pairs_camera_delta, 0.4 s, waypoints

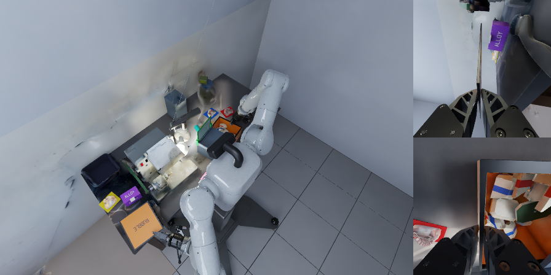R 174 -106 1477, -35 44 83, -54 63 -56, 7. L -279 512 1088, -95 -29 12, -1 42 91, 3. Camera 1260, 1 -56 -83

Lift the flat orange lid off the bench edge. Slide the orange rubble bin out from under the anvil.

R: position x=+63 y=-39 z=+27 rotation rx=-0.1 ry=+1.0 rz=+1.8 grip=-7 | L: position x=+13 y=-106 z=-54 rotation rx=+20.1 ry=+9.2 rz=+21.6 grip=-3
